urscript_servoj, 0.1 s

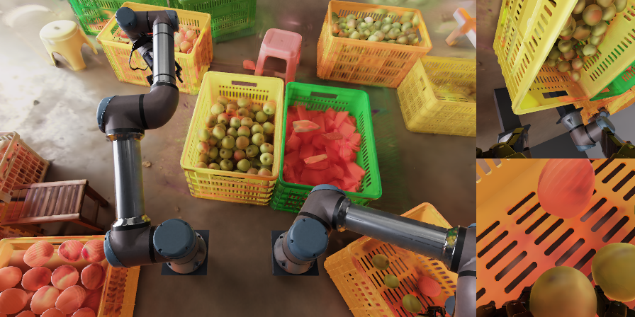R joints -34 -30 91 -137 -96 -14, -239 -753 55, 4 25 -97, 95 -31 -4, 70. L joints 97 -25 15 -24 -118 -167, 627 286 498, -67 -55 -49, 36 -82 44, 87. Camera -187 24 1305, 51 -1 -86, 0 -100 2
servoj([-0.5850, -0.5266, 1.5893, -2.3919, -1.6769, -0.2417]) # right
rq_move(51) # right
servoj([1.6908, -0.4382, 0.2648, -0.4259, -2.0613, -2.9085]) # left
rq_move(2) # left

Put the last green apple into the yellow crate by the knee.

servoj([-0.5875, -0.5232, 1.5861, -2.3937, -1.6763, -0.2418]) # right
rq_move(169) # right
rq_move(0) # left
